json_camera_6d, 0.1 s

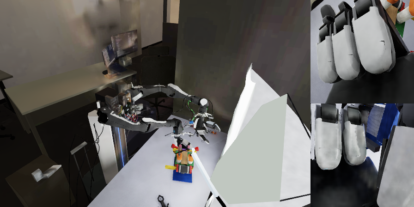R 267 357 1368, 56 58 -59, 25 -80 -54, 16, tips 33 96 74, 35 53 77, 22 77 10, 38 76 -3, 52 74 -17. L 385 213 1204, 71 69 -13, -70 69 -17, 89, tips 27 -126 77, 28 -11 81, 21 -71 12, 35 -70 -1, 51 -70 -13. Camera 1092, 0 -85 -53
{"right": {"position": [0.267, 0.357, 1.368], "rotation": [0.789, -0.152, 0.595, 0.254, -0.801, -0.542], "gripper": 0.016, "thumb": [0.033, 0.096, 0.074], "index": [0.035, 0.053, 0.077], "middle": [0.022, 0.077, 0.010], "ring": [0.038, 0.076, -0.003], "little": [0.052, 0.074, -0.017]}, "left": {"position": [0.385, 0.213, 1.204], "rotation": [0.023, -0.213, -0.977, -0.700, 0.694, -0.168], "gripper": 0.089, "thumb": [0.027, -0.126, 0.077], "index": [0.028, -0.011, 0.081], "middle": [0.021, -0.071, 0.012], "ring": [0.035, -0.070, -0.001], "little": [0.051, -0.070, -0.013]}}

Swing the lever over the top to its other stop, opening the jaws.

{"right": {"position": [0.265, 0.365, 1.375], "rotation": [0.785, -0.154, 0.600, 0.256, -0.802, -0.540], "gripper": 0.000, "thumb": [0.033, 0.097, 0.074], "index": [0.035, 0.052, 0.078], "middle": [0.022, 0.077, 0.010], "ring": [0.038, 0.076, -0.003], "little": [0.052, 0.074, -0.017]}, "left": {"position": [0.384, 0.213, 1.204], "rotation": [0.023, -0.213, -0.977, -0.699, 0.695, -0.168], "gripper": 0.094, "thumb": [0.027, -0.126, 0.077], "index": [0.028, -0.011, 0.081], "middle": [0.021, -0.071, 0.012], "ring": [0.036, -0.070, -0.001], "little": [0.051, -0.070, -0.013]}}
